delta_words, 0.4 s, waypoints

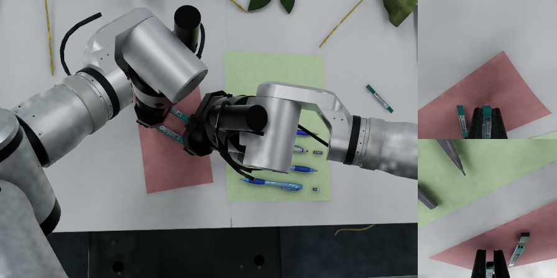R 129 836 154, -30 94 16, -46 0 -89, 9. L 72 829 185, 10 99 -5, 48 0 88, 9. Camera 860, 18 97 14, 98 -19 0

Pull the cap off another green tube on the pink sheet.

R right 8 down 3 near 6 tipright 1 close 4 L left 7 down 3 away 2 tipleft 1 close 9
